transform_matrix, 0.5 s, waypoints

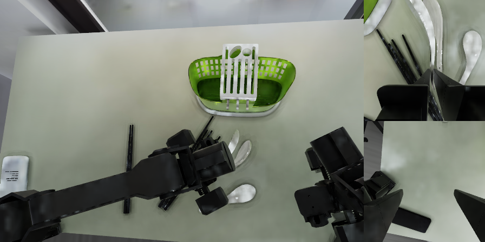R 130 -316 108, -1 -1 -100, 95 30 -1, 86. L 170 -51 62, 12 -20 -97, -86 -51 0, 4. Camera 128 -113 775, 22 17 -96, 5 -99 -16
right matrix: -0.299 0.954 -0.012 0.130 0.954 0.299 -0.009 -0.316 -0.005 -0.014 -1.000 0.108; gripper: 0.086
left matrix: 0.496 -0.860 0.121 0.170 -0.837 -0.511 -0.197 -0.051 0.231 -0.003 -0.973 0.062; gripper: 0.004

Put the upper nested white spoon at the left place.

right matrix: -0.300 0.954 -0.013 0.129 0.954 0.300 -0.009 -0.316 -0.004 -0.015 -1.000 0.107
left matrix: 0.495 -0.861 0.122 0.173 -0.838 -0.509 -0.198 -0.042 0.232 -0.004 -0.973 0.075; gripper: 0.000
